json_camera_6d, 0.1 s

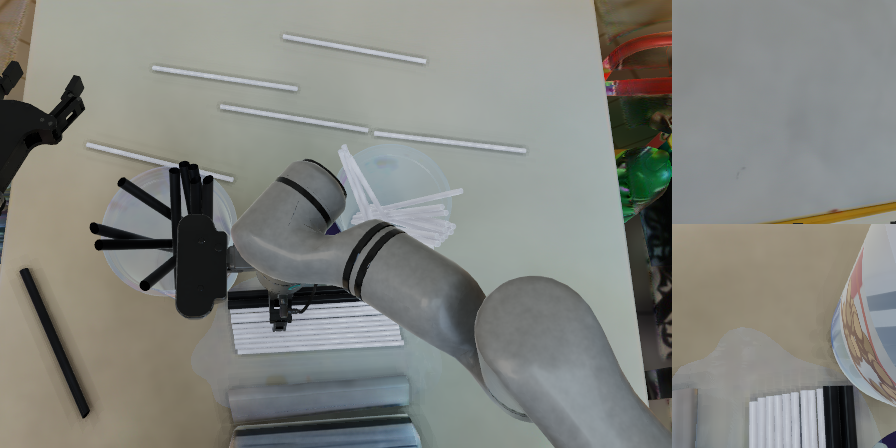R -71 86 840, -12 30 95, -6 -95 29, 54. L -307 -146 718, 25 -82 52, 97 24 -8, 64. Camera 849, 0 -29 -96
{"right": {"position": [-0.071, 0.086, 0.840], "rotation": [-0.990, 0.021, -0.136, -0.060, -0.955, 0.291], "gripper": 0.054}, "left": {"position": [-0.307, -0.146, 0.718], "rotation": [0.056, -0.523, -0.851, 0.967, 0.240, -0.083], "gripper": 0.064}}

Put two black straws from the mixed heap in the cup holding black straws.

{"right": {"position": [-0.071, 0.086, 0.839], "rotation": [-0.990, 0.021, -0.138, -0.060, -0.955, 0.291], "gripper": 0.054}, "left": {"position": [-0.307, -0.146, 0.718], "rotation": [0.056, -0.523, -0.851, 0.967, 0.240, -0.084], "gripper": 0.064}}
